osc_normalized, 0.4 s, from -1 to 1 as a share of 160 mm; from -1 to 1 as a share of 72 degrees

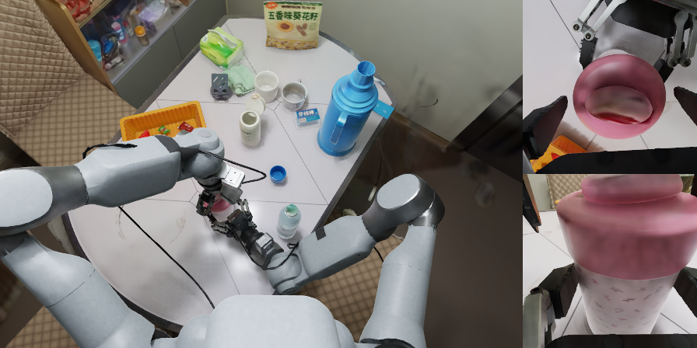R 408 144 73, 71 64 -29, 67 -74 0, 79. L 402 138 121, 0 0 -100, -90 43 0, 100. Camera 76 17 1147, 37 0 -93, 3 -100 1

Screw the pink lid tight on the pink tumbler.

[0.000, 0.000, 0.000, 0.000, 0.000, 0.000, -0.52, 0.003, 0.001, 0.000, 0.000, 0.000, 0.245, -1.00]
